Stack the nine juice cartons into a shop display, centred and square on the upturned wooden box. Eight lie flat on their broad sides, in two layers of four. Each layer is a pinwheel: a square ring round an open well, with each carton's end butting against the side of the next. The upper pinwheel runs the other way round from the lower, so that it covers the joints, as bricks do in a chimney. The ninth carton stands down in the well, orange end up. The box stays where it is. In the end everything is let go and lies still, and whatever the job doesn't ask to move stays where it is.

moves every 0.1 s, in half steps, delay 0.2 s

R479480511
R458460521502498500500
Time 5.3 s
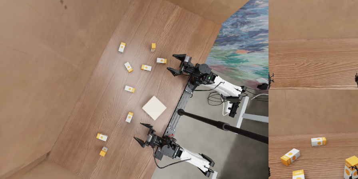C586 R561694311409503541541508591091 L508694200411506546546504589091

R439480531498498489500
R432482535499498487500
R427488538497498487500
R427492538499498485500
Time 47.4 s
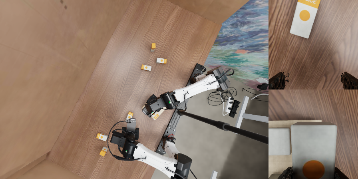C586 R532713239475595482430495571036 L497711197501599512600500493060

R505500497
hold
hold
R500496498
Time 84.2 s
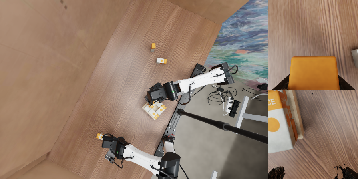C586 R540704262487599498445495584060 L473715167473586457416501555036

R522504571501522504500 L566470571542510496490
R522506573501522504500 L567472571541510493490
R522508571501522504500 L567472571541510491490
R523508569501522504500 L567474571541508491490
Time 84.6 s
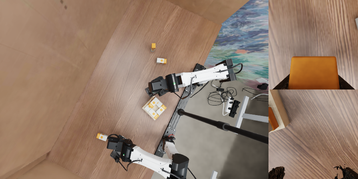C586 R542705271486599499454494589060 L482712174477593471419498558036

R523508569501520504500 L569474572541508491490
R525510570501520504500 L572474570541508491490
R525510568501520504500 L572474570542508489490
R526510566501518502500 L572474570542508489490
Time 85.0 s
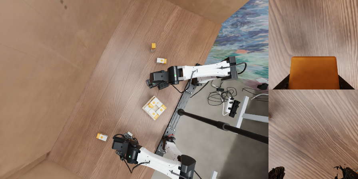C586 R544707281485599501466494594060 L493710181483598487421495561036

R526510566501518502500 L573474573542510489490
R526512566501516504500 L576476571542510487490
R526512564501516504500 L576474571542508487490
R527512562501516504500 L576476569542508487490
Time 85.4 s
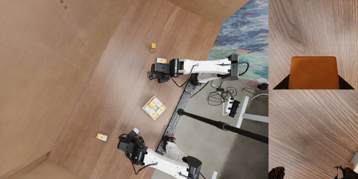C586 R545709292484599503478494597060 L504708189491600503424491564036

R526512557499516504500 L578476572542508485490
R526524555498516500500 L580474570542508485490
R526536553495514495500 L580474570541508483490
R526536553495514495500 L581474568541508483490
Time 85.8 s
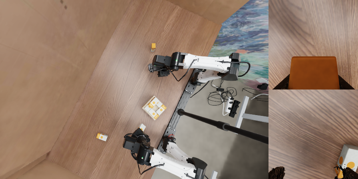C586 R547711302484598506490493599060 L514706196499598518427487567036

R528536554495516495500 L581476568541508483490
R529532552495516497500 L579476568543508483490
R527530552494516499500 L576474569545508484490
R527532552494516499500 L578474570543508483490
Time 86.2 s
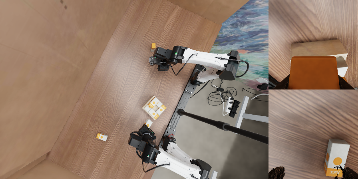C586 R549714313485599508501492600060 L525705204508594533429482569036

R527532550494516499500 L582474569543508481490
R519522550496512501500 L576476563539506482490
R510514545497508503500 L567478555533504483490
R503506540499506506500 L559478547528502484490
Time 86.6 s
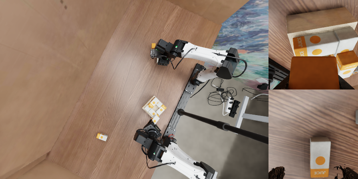C586 R551717323485598510513492599060 L536704212516587546432476570036

R498498526501502506500 L544478533522498487490
R500504510499498504500 L528482521515498487490
R502510500498496501500 L519488517511498488490
R505516497497496497500 L515492516509500490490
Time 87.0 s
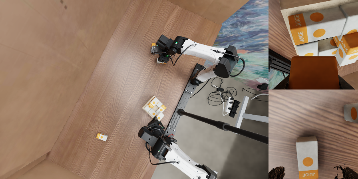C586 R553719328485598510517492598060 L543704217521582553433473569036

R510520494495496497500 L513496513509500490490
R512520493495496495500 L513494513507500489490
R513520489495496495500 L513494513507500489490
R515524487495496495500 L511494513509500490490
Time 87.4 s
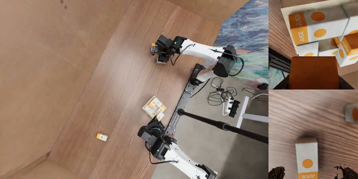C586 R552720328486599510517493598060 L543705217523582553432475568036

R517524488495496495500 L511492513508500492490
R517522490495496495500 L511490513510500492490
R516520492497496495500 L511488513510500494490
R514516491497496495500 L511486513510500494490
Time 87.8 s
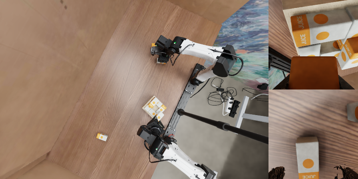C586 R553721328487599509516493598060 L543706217525582552431477569036

R514516491 L512486511510500494490
R514516491 L512486511510500494490
R514516491 L510488511507500496490
R510512492 L508490508507500497490
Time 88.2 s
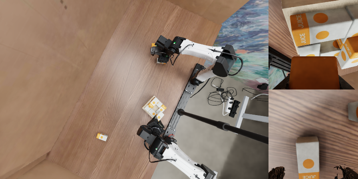C586 R553722327488599508516494599060 L543706218526581553431477568036

R505506497 L505492505
L503494503
hold
hold
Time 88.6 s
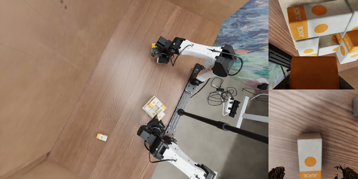C586 R555723327490599507514494599060 L544704218527579555430476568036

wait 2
R499512496497500497500 L501514502494500492490
R497526493495498495500 L503528507488500483490
R497540493492498492500 L502542509483500475490
R500546492490498489500 L502546509481500475490
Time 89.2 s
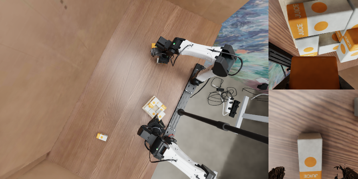C586 R555724327490599507514494599060 L545705219528579555430477568036

R500532492494498492500 L501532504488500483490
R497528493495498495500 L500524502491498488490
R497524495497498495500 L498522500492498490490
R497528495495498495500 L498524500490498489490
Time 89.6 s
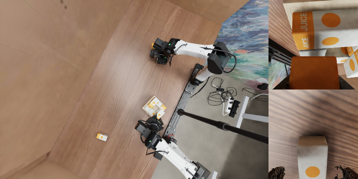C586 R555731326495600503514497599060 L545711221538579549429491570036

R499522496495498495500 L500520498492500490490
R497516495 L500516498494500492490
R497514497497500497500 L499512498495500495490
R497516497 L499512498495500495490
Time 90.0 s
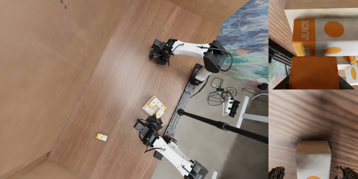C586 R555735326498600501513499599060 L545713221541579546428496570036

R497516497 L498512500495500495490
R497514497499500498500 L498512500
R499514496 L498512500499502498490
R499510496 L499510498
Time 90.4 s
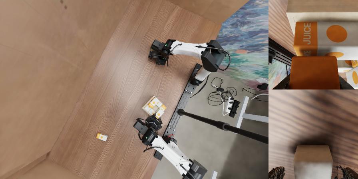C586 R555737326499600501513499599060 L545714221542578545428498570036

R499506498 L500508498
R499502498 L500508498
R499502496 L500508498
R499502496 L500508498
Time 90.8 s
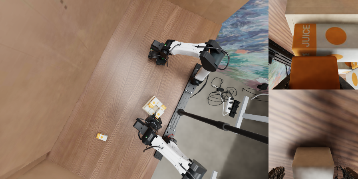C586 R555738326500600500513500599060 L545715221542578545428498570036

R499502496 L500506498
hold
hold
hold
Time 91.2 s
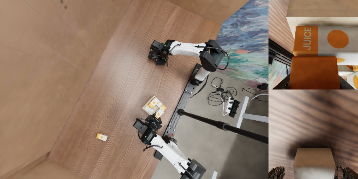C586 R555738326500600500513500599060 L545715221543578545429500570036

hold
hold
R500500500498500500468 L500500500498500500526
R500500500498500500468 L500500500498500500526
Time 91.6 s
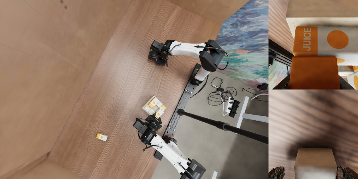C586 R555739326500600500512500599060 L545716221544578544429500570036

R500500502498500500485 L498500500500500500515
R498498501500500502493
R498498501500500502493
R498498501500500500493
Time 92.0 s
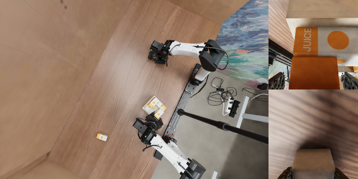C586 R555739325501600500512500599036 L545716221544578544429500570061

R493480504503500507490 L498488501503500507500
R485462511507500512490 L495478503507500512500
R481452512508500516490 L493468504512500519500
R478440513512500519490 L491464504513500522500
R485434492508504516504 L493458503515500524500
R494434472504508509500 L493454503517500525500
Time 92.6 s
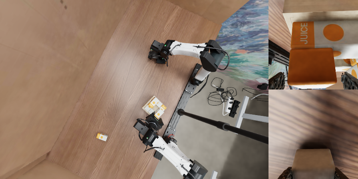C586 R554736326497600501512499599036 L544712221539579548429492570061

R495440460503512507490 L467460492509502523500
R489448458502514509490 L439466481500502516500
R488456471504514511490 L430474484496504516500
R492456465502516511504 L425484478495514521500
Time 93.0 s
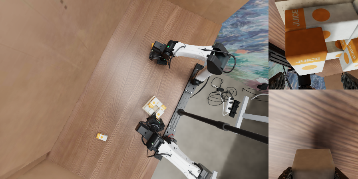C586 R554730320497600501515499599036 L542707220533579551430484570061

R496456456500518508500 L427490470495522523500
R498456446500518508490 L418496464492526525500
R499458444500520508490 L417498462492528527500
R501462445499520506490 L417500458491530529500
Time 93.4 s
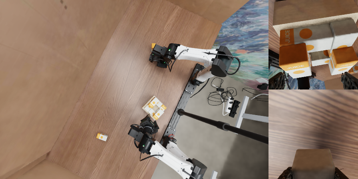C586 R553726314496600501520500598036 L532706217531582548434483573061

R503464445499522506504 L418500456491530529500
R501464445498522508500 L418502456490530526500
R498460446498522508490 L418502456488530526500
R488450446499522512490 L418502454488530526500
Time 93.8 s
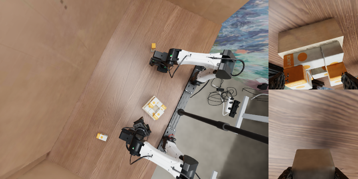C586 R553721305495600500526501597036 L520708211529586541445480581061

R475440449500522516490 L421502453486530525500
R473438448500522518504 L421502453486530523500
R477440449498522518500 L421502453486530523500
R486446447496522516490 L419502450487528522500
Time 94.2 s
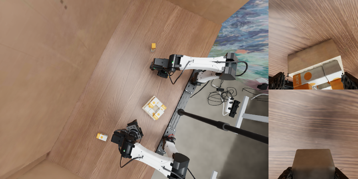C586 R552716294494600499533503594035 L507710205524591533460479589061

R486448445497522514490 L421502451485528521500
R487448443497522514490 L415504451486528523500
R485448443497524514504 L413504453486528525500
R487450443495524513500 L411502450486528525500
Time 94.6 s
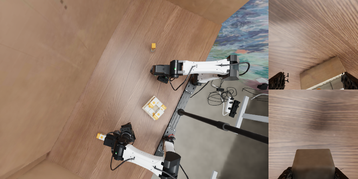C586 R552713286493600498539505592035 L497711200520594526472480594061

R487450443494524515490 L413502451484528525500
R489460444496524509490 L413502449484528525500
R491470442497522505504 L415502449484528523500
R489470442497524505500 L415500449484526523500
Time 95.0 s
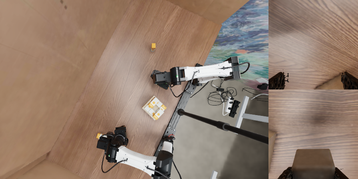C586 R552710275493600496546507589036 L485713194514597520486482597061

R491470442497524505490 L415500449484526523500
R489470442497524505490 L415500449483526521500
R489468442496524507490 L416500447483526521500
R489470442496522507504 L416500447483526521500
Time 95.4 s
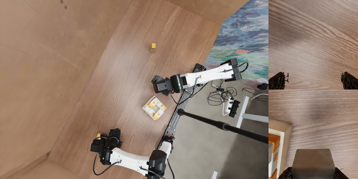C586 R552706264493600495553508584035 L472715187506599513501487599061

R491472442497522505500 L418498448483526521500
R489472442497522505490 L418498448483526521500
R489474444496524507490 L418498448483526521500
R489476442496524507490 L418498448483526521500
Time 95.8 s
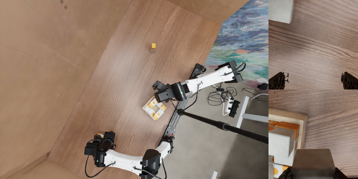C586 R552704255492599493558510581036 L462717182500600508513492599061

R489476442498524508504 L418498448483526521500
R490480463499518506500 L442494460486518515500
R487482466500518508490 L450494459487516511500
R485484466500516510490 L451492462489514510500
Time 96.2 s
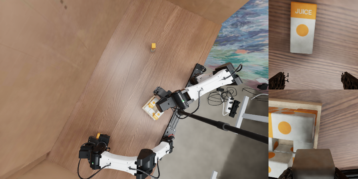C586 R552703244492599492564512576035 L451718176492600503526499597061

R484484463500512510504 L455494463490512508500
R485494484503510507500 L477506474492508500500
R484500500504508507490 L493512488494506499500
R486502507505506505490 L497514495497504497500
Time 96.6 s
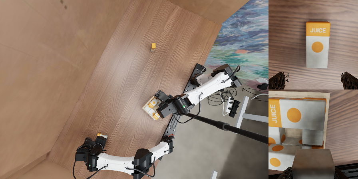C586 R552703238493599491568511572036 L444719172488599501533503594061

R488504509505504505504 L502512499
R489506512505504503500 L502516500497502495500
R490510514505504503490 L506522501497502495500
R492512515507504504490 L506524501497502495500
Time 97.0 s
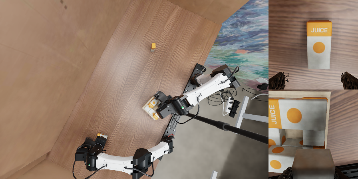C586 R552704238494599492569511571036 L444720172489599501534503594061

R496514516508502502504 L508524502497502493500
R496512516508502502500 L504518501
R494510515508502502490 L502516500
R494506515505502503490 L502512500
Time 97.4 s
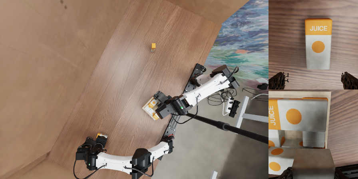C586 R552705238494600492569510572036 L445722172491600501534502594061

R494506515505502503504 L502508500
R494504515505502503500 L502508500
R494504515505502503490 L502508500
R495502513505502505490 L500506500
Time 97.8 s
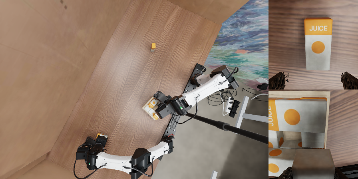C586 R552706238495600492569509572035 L445723172492600501535502594061

R495500511505502505504
R496496507
R497494503501502502490
R498494501
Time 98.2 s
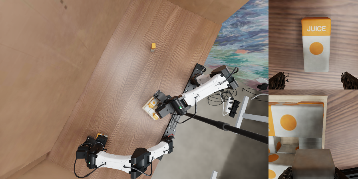C586 R552707240494600495569508571036 L445724173493600501535502594061

R500494500498502501504
R500494498
R500494498498500501490
R500494498
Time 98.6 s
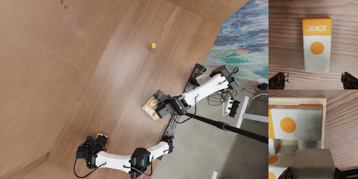C586 R551707240493600496570508571036 L445724173493600500535502594061

R500494498498500501504
R500494498
R500496498498500500490
hold
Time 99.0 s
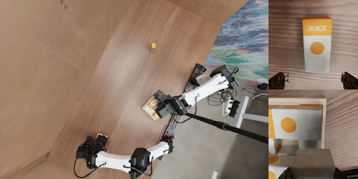C586 R551706240493600495570508571035 L445724173493600500535502594061

R500500498498500500504
hold
R500500498498500500490
hold
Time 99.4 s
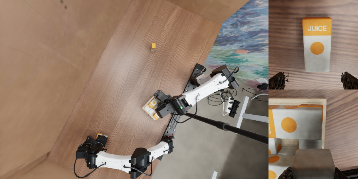C586 R551706240492600495570509571035 L445724173493600500535502594061

R500500498500500500504
hold
R500500498500500500490
R502510492501500496490 L501508502500498498500
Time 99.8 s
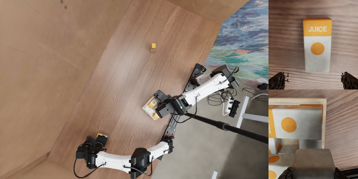C586 R551706240493600495570509571035 L445724173493600500535502594061

R503522486500498492504 L503518507
R501534486502498490500 L504528507499496494500
R499546487505498487490 L506538508500496492500
R497552493508500485490 L507546506500494492500
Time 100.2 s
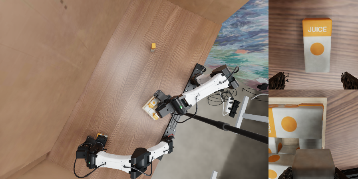C586 R551706239493600494570509571035 L445724173493600500535502594061

R497552497508500485504 L505544503500494492500
R497542497507500489500 L504540501500494492500
R497536497506500491490 L506542501500494492500
R497530497504500493490 L502532500499494496500
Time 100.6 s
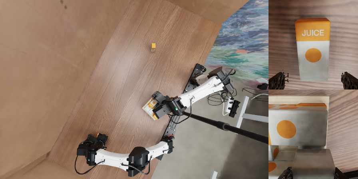C586 R551711239497600496570505571035 L445730174497600500535501594061

R496526499504500493504 L500522502
R498526500504500493500 L500520502500496498500
R498524500504500493490 L504524501
R496522499503500495490 L504528501501496496500
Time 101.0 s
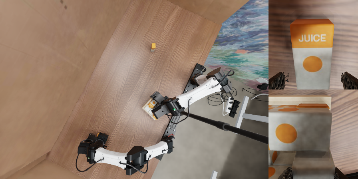C586 R550713238499600497570503571035 L445734174499600500535500594061

R496522499503500495504 L504526501
R496522499503500495500 L502520500500498498500
R496522501503500495490 L508522500
R496522501503500495490 L508522500499498494500
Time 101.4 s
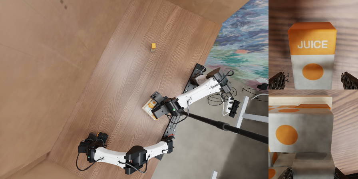C586 R550714238499600497571503571035 L445736174499600500535500594061

R498522501503500495504 L508518500
R498522500503500495500 L508514500
R500522500505500495490 L504508499
R500516502503500495490 L504504501
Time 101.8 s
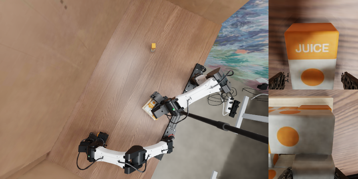C586 R550714238499600496571504571035 L445738174501600500535500594061

R498508501502500499504 L504504499
L504506499
R498500500500500500490 L504504501
L504504501
